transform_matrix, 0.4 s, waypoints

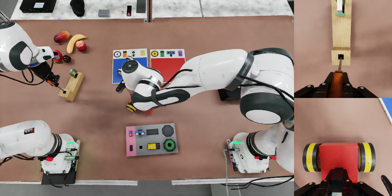R 258 82 70, -4 -3 -100, 88 -48 -2, 19. L 319 546 190, -16 5 -99, -25 -97 -1, 21. Camera -56 18 936, 36 1 -93, 0 -100 -2
right matrix: 0.479 0.877 -0.045 0.258 0.877 -0.480 -0.031 0.082 -0.049 -0.024 -0.999 0.070; gripper: 0.019
left matrix: 0.955 -0.249 -0.160 0.319 -0.244 -0.968 0.051 0.546 -0.168 -0.009 -0.986 0.190; gripper: 0.021

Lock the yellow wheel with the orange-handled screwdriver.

right matrix: 0.480 0.876 -0.047 0.258 0.876 -0.482 -0.030 0.082 -0.049 -0.026 -0.998 0.070; gripper: 0.004
left matrix: 0.955 -0.249 -0.161 0.318 -0.244 -0.969 0.048 0.545 -0.168 -0.006 -0.986 0.189; gripper: 0.000
